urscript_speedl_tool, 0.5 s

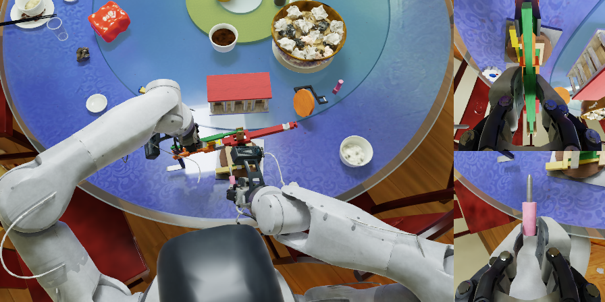R 12 896 241, -40 81 44, 92 36 17, 14. L -92 929 382, 20 98 5, -18 -2 98, 12. Camera 1139, -1 93 36, 100 1 0

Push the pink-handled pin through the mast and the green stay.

speedl(in_tool([0.081, 0.046, 0.027, 0.01, -0.01, 0.00]), a=5) # right
rq_move(255) # right
speedl(in_tool([0.000, 0.001, 0.000, 0.00, 0.00, 0.00]), a=5) # left
rq_move(255) # left
